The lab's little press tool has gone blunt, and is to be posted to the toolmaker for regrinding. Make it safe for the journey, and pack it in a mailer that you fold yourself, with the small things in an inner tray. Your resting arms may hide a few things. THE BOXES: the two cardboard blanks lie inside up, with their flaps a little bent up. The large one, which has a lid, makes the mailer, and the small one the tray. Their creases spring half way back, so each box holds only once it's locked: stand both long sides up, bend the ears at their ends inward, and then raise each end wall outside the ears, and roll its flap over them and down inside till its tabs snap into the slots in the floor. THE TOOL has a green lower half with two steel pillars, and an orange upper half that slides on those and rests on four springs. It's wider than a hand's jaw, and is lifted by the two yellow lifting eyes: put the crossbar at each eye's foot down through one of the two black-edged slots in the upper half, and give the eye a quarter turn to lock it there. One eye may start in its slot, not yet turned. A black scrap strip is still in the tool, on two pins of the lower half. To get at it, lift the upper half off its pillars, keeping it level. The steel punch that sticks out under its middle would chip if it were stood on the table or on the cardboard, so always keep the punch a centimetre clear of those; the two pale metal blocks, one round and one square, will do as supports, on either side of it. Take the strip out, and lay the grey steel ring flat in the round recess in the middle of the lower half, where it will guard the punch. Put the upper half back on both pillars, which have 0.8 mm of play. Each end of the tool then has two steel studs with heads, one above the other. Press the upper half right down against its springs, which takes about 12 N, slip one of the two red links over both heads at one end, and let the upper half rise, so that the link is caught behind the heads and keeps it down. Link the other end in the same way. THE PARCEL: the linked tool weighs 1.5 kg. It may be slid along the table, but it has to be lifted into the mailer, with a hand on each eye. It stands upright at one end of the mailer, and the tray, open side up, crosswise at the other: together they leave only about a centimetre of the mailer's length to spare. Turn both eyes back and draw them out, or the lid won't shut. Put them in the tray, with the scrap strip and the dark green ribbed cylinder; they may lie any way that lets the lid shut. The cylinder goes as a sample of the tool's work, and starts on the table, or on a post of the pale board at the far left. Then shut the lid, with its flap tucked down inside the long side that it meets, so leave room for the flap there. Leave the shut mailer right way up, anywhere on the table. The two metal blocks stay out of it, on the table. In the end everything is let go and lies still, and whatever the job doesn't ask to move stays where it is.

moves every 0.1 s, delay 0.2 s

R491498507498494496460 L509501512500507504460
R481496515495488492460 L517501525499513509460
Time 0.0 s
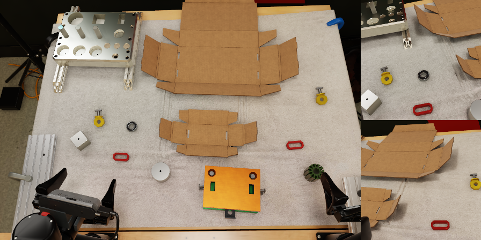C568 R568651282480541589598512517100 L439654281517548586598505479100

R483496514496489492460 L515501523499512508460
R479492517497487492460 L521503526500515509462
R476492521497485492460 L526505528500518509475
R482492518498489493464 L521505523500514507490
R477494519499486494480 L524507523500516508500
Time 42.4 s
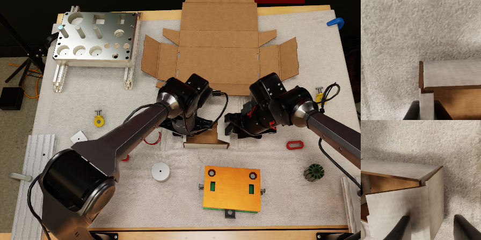C568 R517698318451587501587549494034 L486705320500600499600500495010

R492506505 L500491504499499475500
R494506505502499498500 L499491503500500475500
R493507504501499496500 L499491503500500474500
R494511504501499488500 L499492502501501480500
R495515504501499481500 L499494502501501485500
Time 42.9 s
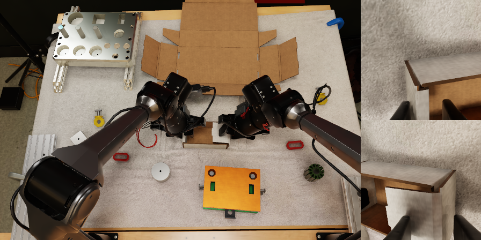C568 R514700318450587501587550495034 L488704320529596497596471497024

R498514503501500479492 L497492502501500490500
R500512502500500480492 L496490502501500493500
R501509501500500482500 L490481502501500496500
R500509501500500484500 L487475502
R501508501500500488500 L488478501
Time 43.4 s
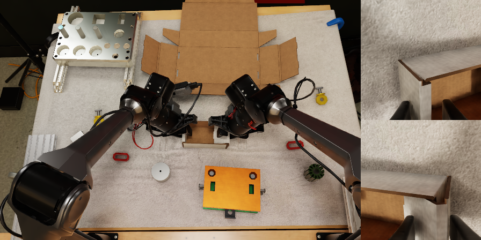C568 R513704319469595501595531495027 L487702320546589497589454497024

R502508501500500488500 L486480502
R502507501500500488500 L486483502
R502507501500499487500 L486485501
R502507501500499488500 L487486502
R503507501501500490500 L489487502
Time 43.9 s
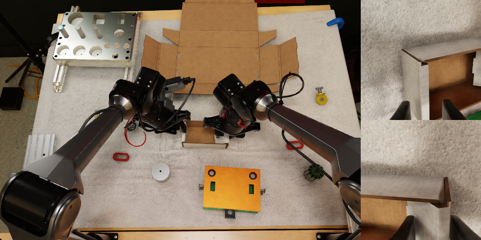C568 R513705319482598500598518496027 L483695320547588497588453496024

R503506500501500491500 L490488502
R502506500501500492500 L492490501
R503505501500499491491 L494492501
R503505501500499489491 L496493501
R506504501500499491478 L497494502
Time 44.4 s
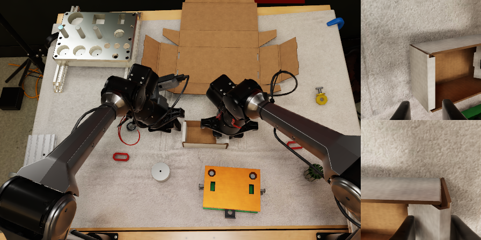C568 R513705319492600499600508496023 L480693320547588496588453496024

R506503501501499494481 L497494502
R504502501501499496494 L497495502
R503502501502499497493 L497495502
R502502501502499497493 L498496501
R501502501502499497493 L499497501
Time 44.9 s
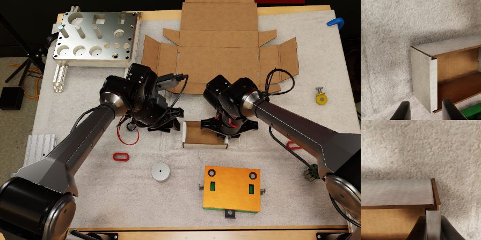C568 R515706319498600498600502496008 L480692320547588497588453496024

R501502501502499497493
R502502502502499497493
R502502502
R502502502
R501502501
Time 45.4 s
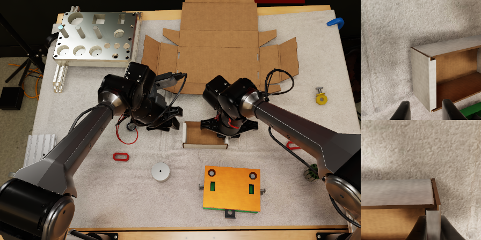C568 R515706319499600499600501496008 L479691321547588497588453496024

R501502501
R502502501
R502502501
R499488498 L486502499501504503538
R496473495 L472503499503509506538
